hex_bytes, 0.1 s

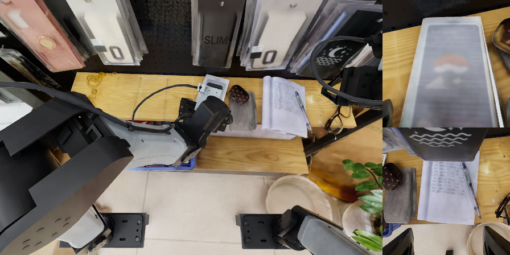R 317 335 227, -6 85 52, 99 11 -6, 62. L 47 517 296, 21 57 80, 96 3 -28, 98. Camera 1000, 0 92 40, 100 0 0

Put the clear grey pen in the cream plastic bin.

7D78358608128398098838067BC7AD8047F97FA005
